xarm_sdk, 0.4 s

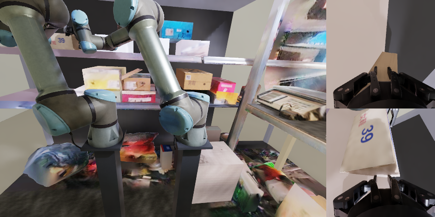R 539 482 45, 85 40 -35, 39 -4 92, 38. L 561 678 48, 85 -45 -26, 31 2 95, 37. Camera -565 -1 -2, 93 -10 -36, -8 -100 5
right.set_servo_cartesian([539.1, 481.9, 44.6, 110.7, -11.0, 111.0])
right.set_gripper_position(370)
left.set_servo_cartesian([561.1, 678.2, 48.3, 105.5, 9.0, 64.5])
left.set_gripper_position(360)

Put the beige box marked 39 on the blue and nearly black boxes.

right.set_servo_cartesian([536.5, 484.6, 58.2, 110.7, -11.1, 111.4])
right.set_gripper_position(369)
left.set_servo_cartesian([562.5, 674.1, 65.0, 105.4, 9.0, 64.2])
left.set_gripper_position(369)
